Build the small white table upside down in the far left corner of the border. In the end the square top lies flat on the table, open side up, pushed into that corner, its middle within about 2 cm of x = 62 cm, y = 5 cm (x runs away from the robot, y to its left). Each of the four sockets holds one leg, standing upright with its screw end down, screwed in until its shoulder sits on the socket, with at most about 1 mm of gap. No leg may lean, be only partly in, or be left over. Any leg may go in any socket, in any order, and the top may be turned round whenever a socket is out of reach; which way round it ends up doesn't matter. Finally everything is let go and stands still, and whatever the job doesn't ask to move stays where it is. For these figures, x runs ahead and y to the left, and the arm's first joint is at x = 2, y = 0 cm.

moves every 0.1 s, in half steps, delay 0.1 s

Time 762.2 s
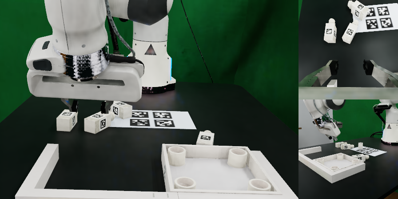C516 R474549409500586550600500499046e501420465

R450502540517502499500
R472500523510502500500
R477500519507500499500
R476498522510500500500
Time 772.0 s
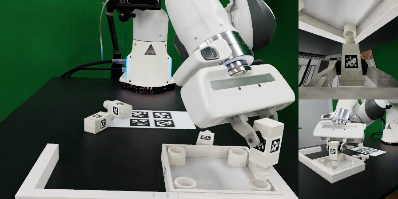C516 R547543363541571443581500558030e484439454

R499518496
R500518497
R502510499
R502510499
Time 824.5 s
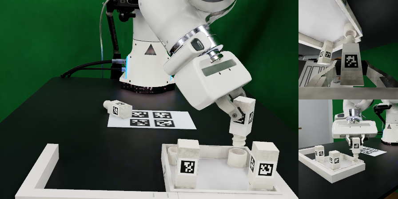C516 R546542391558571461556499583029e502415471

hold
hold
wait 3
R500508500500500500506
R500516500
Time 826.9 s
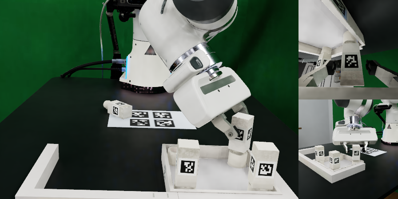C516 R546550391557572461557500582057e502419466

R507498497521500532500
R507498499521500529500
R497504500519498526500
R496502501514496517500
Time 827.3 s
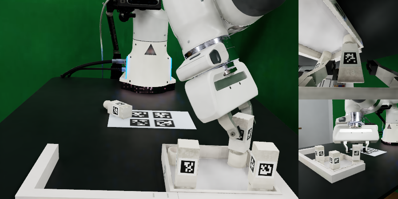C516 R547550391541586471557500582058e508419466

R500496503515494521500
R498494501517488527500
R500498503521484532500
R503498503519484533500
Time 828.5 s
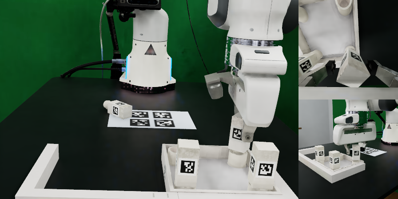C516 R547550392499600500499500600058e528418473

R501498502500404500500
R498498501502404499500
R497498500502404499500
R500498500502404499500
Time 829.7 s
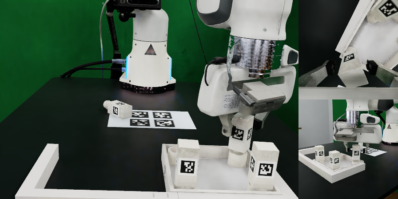C516 R547550392499600500422500438058e513418468

R499500498502452499500e460508489
R502500499499476498500e468506490
hold
hold
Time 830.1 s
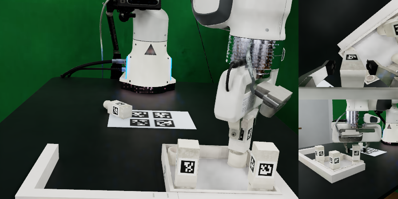C516 R546550392500600500444500417058e507419466

R507500502
hold
hold
hold
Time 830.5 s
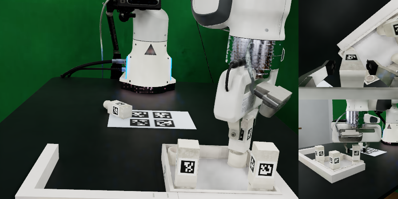C516 R546550392500600500443500417058e507419466

hold
hold
R500498500500502500468
R498498501500502500468
R498498501500500500482
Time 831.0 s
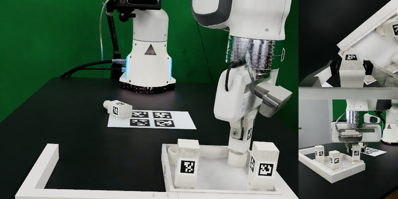C516 R546550392500600500443500418037e507419466

Re475504494
R500498500500520500500e478504495
R499500498502540499500
R504502499501568502500
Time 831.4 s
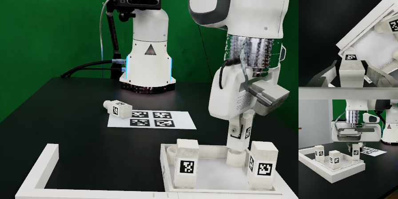C516 R546550392501600500435500424030e504419466

R506500501501592502500
R503500500500598503500
R500500500500600500500
R501502502498600501500
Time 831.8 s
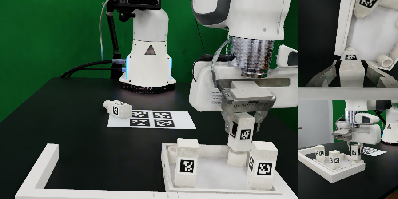C516 R546550392500600501402500483030e509419467

R501500502498598501500
R504500502498600501500
R503500500500600500500
R504500502500598500500
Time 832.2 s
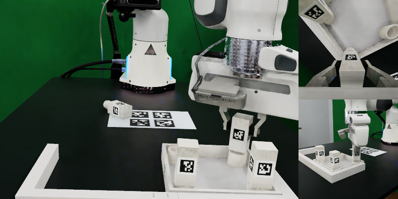C516 R546550392500600500417500556030e514418468

R506500501500598500500
R506500501498600501500
R506500501498600501500
R504500502498598501500
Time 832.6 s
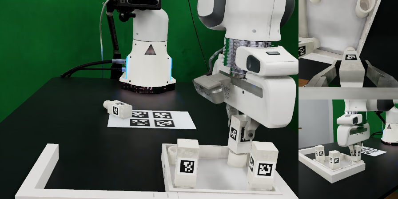C516 R546551392500600500480500598030e519418469

R503500500500598500500
R503500500500600500500
R503502500500600500500
R504502499500598503500
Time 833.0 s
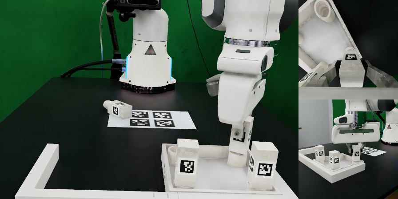C516 R546551392501600500554499584030e525418471

R503504497500598503500
R504502499500600500500e522504505
R502502499500600500500e519504505
R502502499500598500500
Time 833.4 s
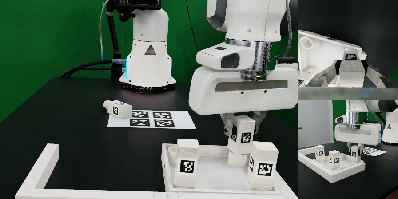C516 R546551392500600500597499523030e530419473

R504502499500598503500
R504504499501600502500
R504502499501600502500
R502500499500598500500
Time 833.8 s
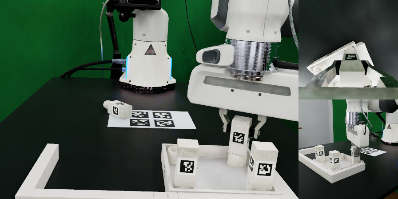C516 R546551392500600500586500449030e536420475

R503500500501598502500
R503502500501600502500
R503502497501598502500
R503500497501574502500
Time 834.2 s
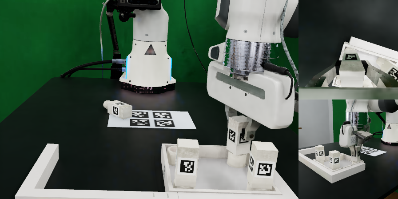C516 R546551392501600500526500403030e541421477

R502500499501550502500
R502500499500524500529
R503500500500504500529
R503500500500500500517
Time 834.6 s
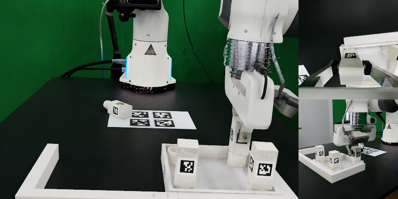C516 R546551392500600500495500400049e545423479

hold
hold
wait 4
R500502500500480500500
R500502500500460500500
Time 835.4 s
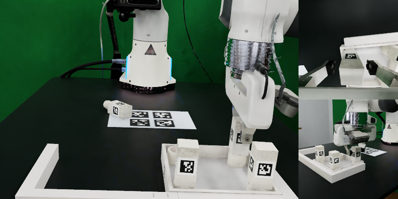C516 R546551392500600500498500400058e544423479

R499500498500430500500
R499498498500406500500
R497496500500424497500
R498500501500448497500
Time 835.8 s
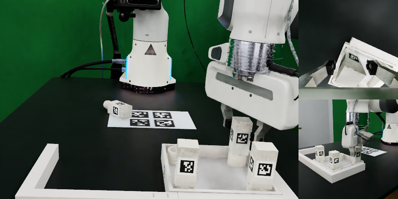C516 R546551392499600501550501413058e541422477

R500482500502466496500
R501464502505476493500
R493444511510472490500
R484438518511468488500
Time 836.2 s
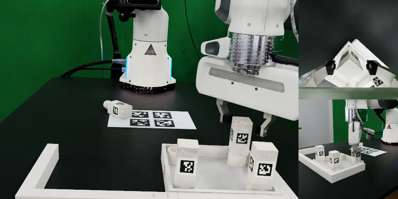C516 R546547392502600504571501429058e536418478

R471450534511468488500
R464462545512466490500
R457480552514466492500
R457488552514466492500
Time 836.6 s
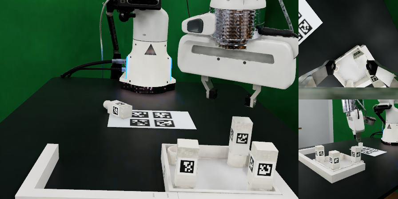C516 R540537399508599514586500449058e527411482

R456494554515466493500
R453496553513466494500
R455496552515468496500
R455496552515468496500
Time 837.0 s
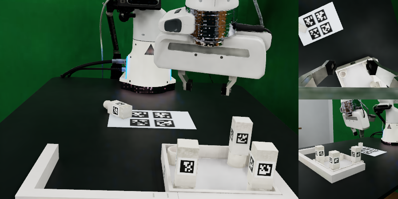C516 R531537410508596527596500472058e521407485

R455496552515466496500
R452496552514466499500
R450498553516466500500
R455502552516466500500
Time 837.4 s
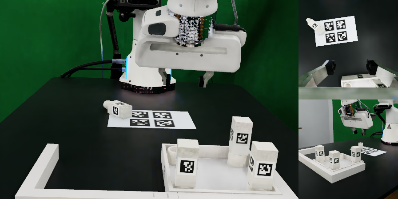C516 R521536421501592539600500497058e517405487

R453506550514468501500
R453508550514466501500
R453512550514466501500
R455514549514466504500
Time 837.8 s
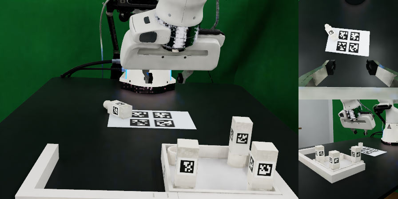C516 R511538432489587549598500522058e516405488

R454520548512466506500
R455524546513466507500
R475516526508482504500
R479516519505484503500
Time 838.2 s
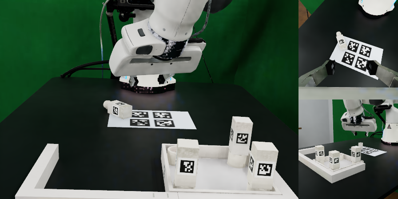C516 R502542442474581553590500543058e516405488

R478516520505478503500
R473522530508478507500
R485514517504488502500
R488508507504488502500
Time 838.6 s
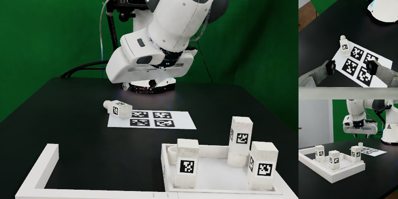C516 R498546447465577553584500555058e517406486

R486508508505484503500
R486512514505484506500
R490510510503488503500
R491506508503490503500
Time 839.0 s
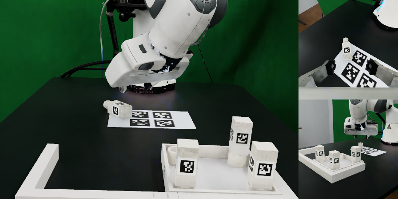C516 R496548449458574553578500562058e519407485

R491506508503486503500
R492508509504484505500
R492508509504484505500
R493504503503492503500
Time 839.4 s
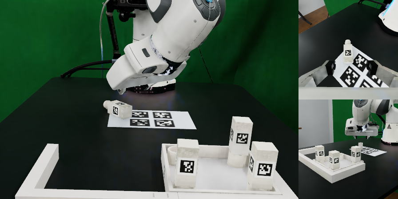C516 R494549451451571551572500570058e520408484

R499502498
hold
Re490498498
Re490498498
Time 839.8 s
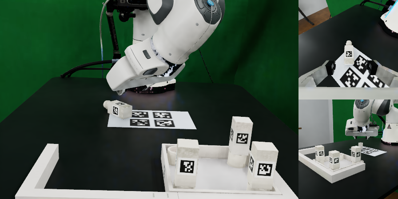C516 R493549451449570550570500571058e520408484

hold
hold
hold
hold
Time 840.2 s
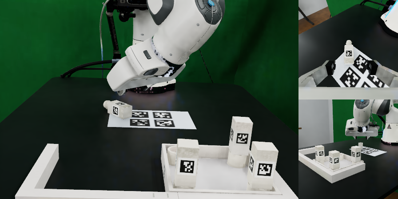C516 R494549451449570550570500571058e519408484

hold
hold
hold
hold
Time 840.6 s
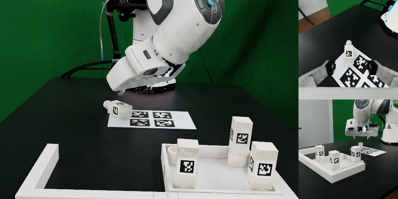C516 R493549451449570550570500571058e519408483

hold
R494514505
R489528509
R483542514
R483546514
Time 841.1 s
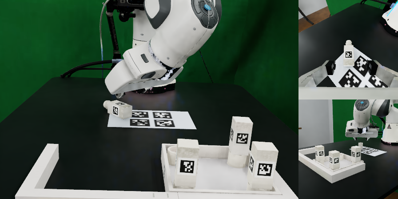C516 R492553452450570550570500571058e520409481

R484544513
R486542511
R488536510
R489530509
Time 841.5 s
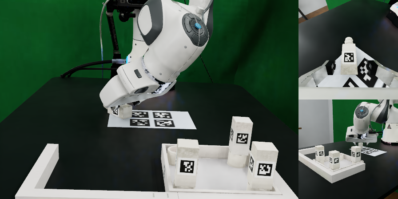C516 R489561455450570550570500571058e523415475

R493520503
R494512502
R497506500500500500460
R499504498500500500460
